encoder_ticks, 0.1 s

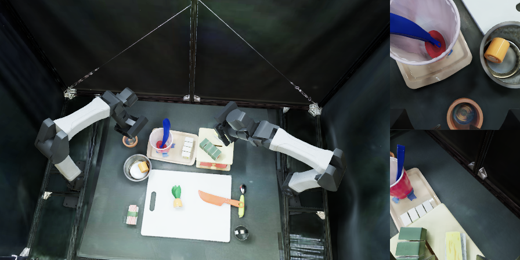R joints -38 79 71 -40 8 9, 189 -160 183, 45 51 -74, 74 -67 0, 56. L joints 58 97 75 -65 25 83, 218 240 89, -23 -36 -90, -84 54 0, 39. Camera -266 -26 1324, 38 -1 -93, 3 -100 2
1612,2952,2853,1598,2141,2154,56,2709,3146,2896,1308,2334,2997,39

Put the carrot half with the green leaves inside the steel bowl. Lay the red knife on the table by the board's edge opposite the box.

1642,2922,2924,1520,2142,2156,56,2673,3074,2958,1232,2334,2953,38
